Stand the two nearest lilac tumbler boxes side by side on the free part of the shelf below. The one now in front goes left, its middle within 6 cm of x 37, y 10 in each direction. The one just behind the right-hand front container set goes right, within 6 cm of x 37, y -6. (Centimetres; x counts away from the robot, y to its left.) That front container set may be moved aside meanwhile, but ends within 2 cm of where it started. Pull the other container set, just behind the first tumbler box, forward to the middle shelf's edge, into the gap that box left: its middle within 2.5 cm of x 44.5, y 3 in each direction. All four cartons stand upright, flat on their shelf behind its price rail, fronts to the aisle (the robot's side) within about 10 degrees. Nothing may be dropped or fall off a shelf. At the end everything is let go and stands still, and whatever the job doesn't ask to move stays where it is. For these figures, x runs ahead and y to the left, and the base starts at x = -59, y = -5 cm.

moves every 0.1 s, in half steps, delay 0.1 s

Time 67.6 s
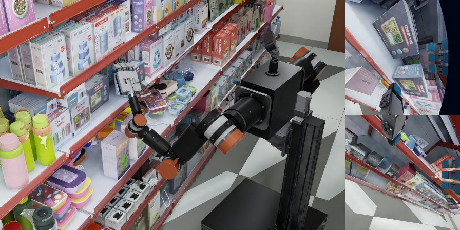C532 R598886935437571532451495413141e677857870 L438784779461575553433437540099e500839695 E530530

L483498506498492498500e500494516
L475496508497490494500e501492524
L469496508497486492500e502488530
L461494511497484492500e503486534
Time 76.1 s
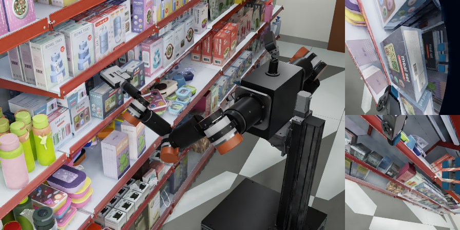C532 R598886935437571532451495413141e677857870 L423782770480595525406474523138e497823715 E530530

hold
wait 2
L504504499500502498500e498500498
L516508496499514496500e493498491
L529512490501526494500e483498482
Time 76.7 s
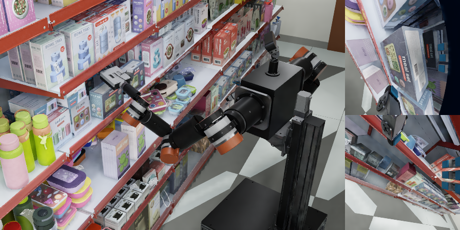C532 R598886935437571532451495413141e677857870 L424782769482595526407475526138e496823713 E530530

L542508482505534495500e481498476
L552500471508540499500e478498473
L557492458510542503500e476494469
L555486448511540507500e478494469
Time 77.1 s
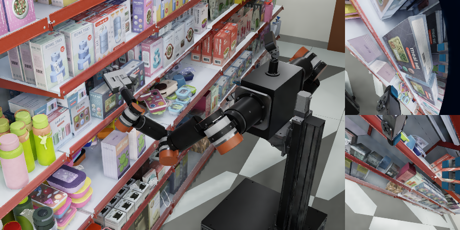C532 R598886935437571532451495413141e677857870 L435783765492594534417475550139e492823708 E530530

L549484447512534511500e480494472
L540484454512524511500e487498478
L522492471507514507500e492500487
L507498489503506504500e497498494
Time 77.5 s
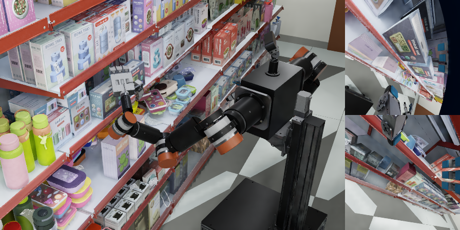C532 R598886935437571532451495413141e677857870 L445780754495590543433465566139e488821703 E530530

hold
hold
hold
hold
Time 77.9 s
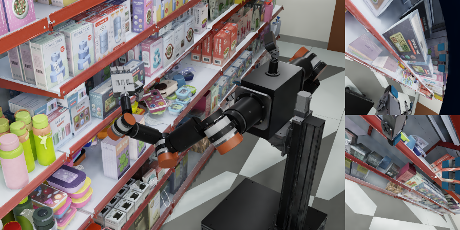C532 R598886935437571532451495413141e677857870 L446780753495590544434464566139e488821702 E530530

hold
hold
hold
hold
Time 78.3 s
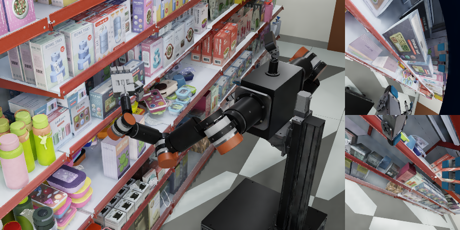C532 R598886935437571532451495413141e677857870 L446780753495590544435464566139e488821702 E530530

hold
hold
hold
hold
